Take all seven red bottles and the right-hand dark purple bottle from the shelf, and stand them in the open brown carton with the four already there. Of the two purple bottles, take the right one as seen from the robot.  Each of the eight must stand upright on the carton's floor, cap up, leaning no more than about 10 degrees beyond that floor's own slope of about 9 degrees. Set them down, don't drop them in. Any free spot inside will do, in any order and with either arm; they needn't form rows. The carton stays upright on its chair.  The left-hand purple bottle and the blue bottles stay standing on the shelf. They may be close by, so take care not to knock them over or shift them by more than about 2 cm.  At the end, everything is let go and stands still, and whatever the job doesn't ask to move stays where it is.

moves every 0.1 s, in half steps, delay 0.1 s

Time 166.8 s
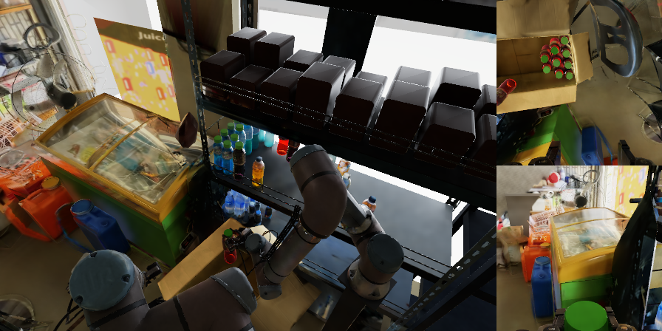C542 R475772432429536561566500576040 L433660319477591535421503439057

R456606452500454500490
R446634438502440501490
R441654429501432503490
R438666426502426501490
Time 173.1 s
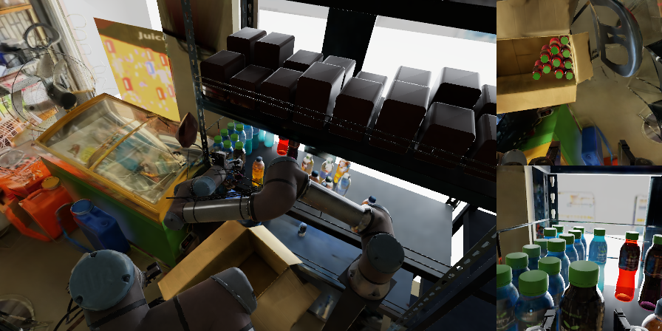C542 R485706503538524590592500461058 L433660319477591535421503439057

R561408606518530492500
R580432608513530494500
R596448610508532496500
R609466610501530496500
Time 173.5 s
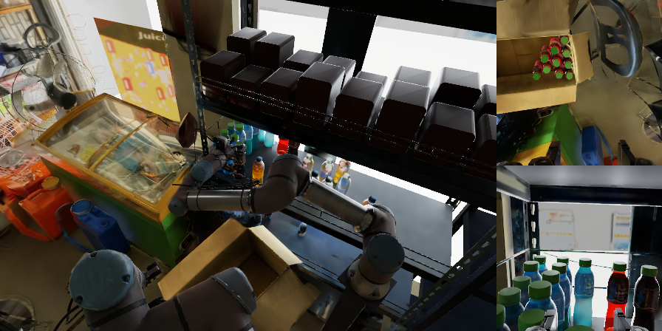C542 R493695516549516586587500450058 L433660319477591535421503439057

R616480609496530499500
R621490604492526499500
R624496603489524502500
R629504601487520506500
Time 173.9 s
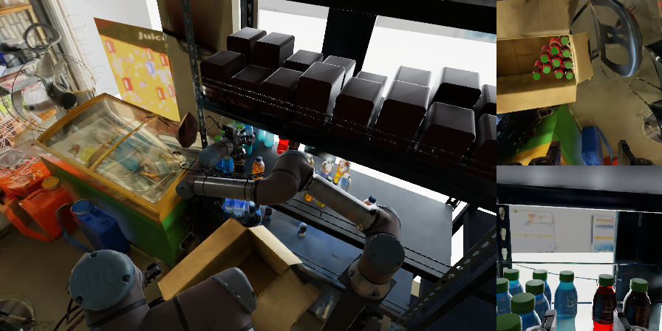C542 R507692529559517579580498440058 L433660319477591535421503439057

R635508603486516510500
R638520600487512512500
R641528599490510516500
R639544592487508517500
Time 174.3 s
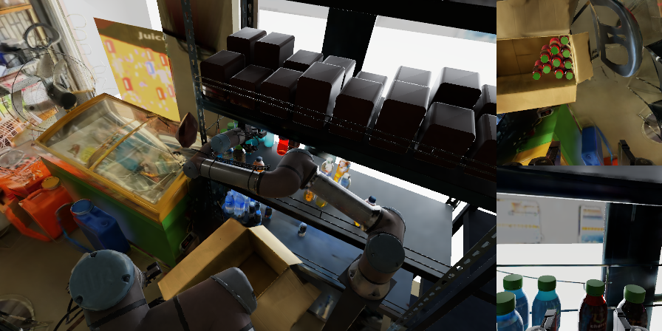C542 R523693541563524574576498435058 L433660319477591535421503439057

R635558584487510519500
R621564566485512518500
R608566548482516519500
R576550530486512514500
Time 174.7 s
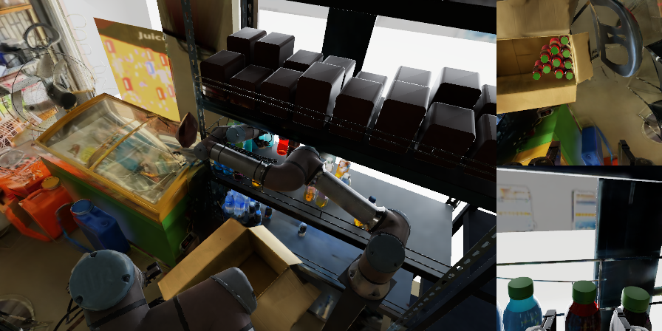C542 R539700550565532569573500432058 L433660319477591535421503439057

R549536518490510509500
R526522510493506506500
R511512504
R506506502
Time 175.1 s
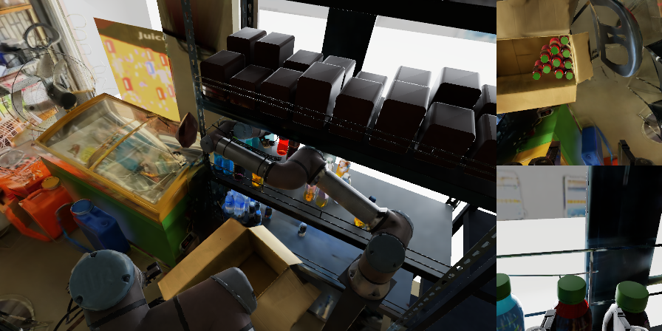C542 R545703553566538565570500429058 L433660319477591535421503439057

R502504501
hold
hold
hold
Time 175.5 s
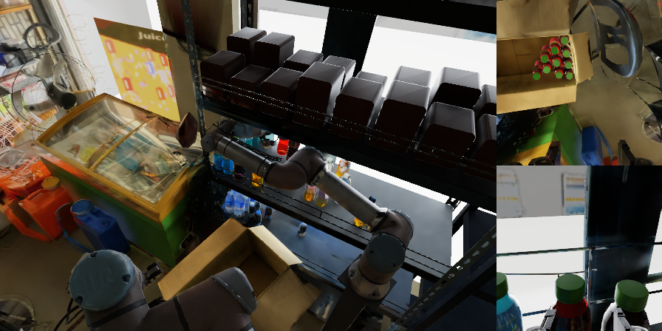C542 R545704553566538565570500429058 L433660319477591535421503439057

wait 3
R517504495497506501500
R534508489494514504500
R561512478490526511500
R584510469486536516500
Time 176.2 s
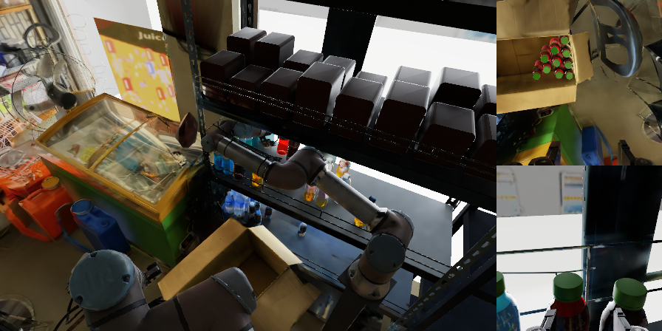C542 R547705552568540562568499426058 L433660319477591535421503439057

R589508471487536517500
R590506476487534517500
R586508493491524512500
R580510508495516507500
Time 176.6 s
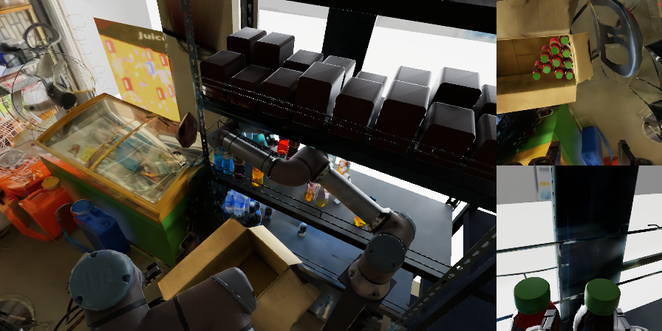C542 R557706549572548549557500418058 L433660319477591535421503439057

R568510517500510506500
R557510519504508506500
R539508514505506504460
R524504509503504503460
